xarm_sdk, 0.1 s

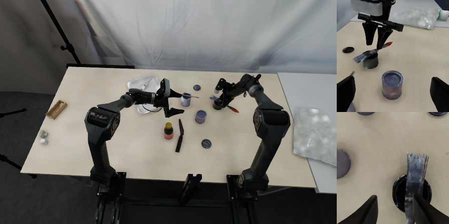R 442 -236 100, 17 32 -93, 89 -45 1, 38. L 352 -7 186, 11 -96 -27, -99 -12 1, 87. Camera -148 30 931, 52 2 -86, 4 -100 0
right.set_servo_cartesian([441.8, -236.3, 100.5, 179.3, -21.5, 63.6])
right.set_gripper_position(325)
left.set_servo_cartesian([352.2, -6.6, 186.1, 177.9, -74.2, -81.2])
left.set_gripper_position(743)

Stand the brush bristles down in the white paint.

right.set_servo_cartesian([438.9, -264.3, 100.8, 177.5, -18.3, 60.1])
right.set_gripper_position(327)
left.set_servo_cartesian([352.1, -6.6, 186.0, 177.6, -74.1, -80.9])
left.set_gripper_position(746)
